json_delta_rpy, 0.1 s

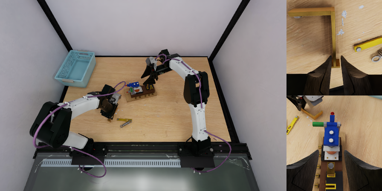R 402 -6 151, -26 93 -25, 96 26 0, 48. L 201 203 23, 14 -15 -98, -40 -91 8, 16. Camera -119 -3 849, 50 0 -86, 0 -100 0

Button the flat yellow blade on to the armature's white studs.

{"right": {"grip": 0.55}, "left": {"position": {"x": -0.7, "y": 0.8, "z": 8.4}, "grip": 0.19}}
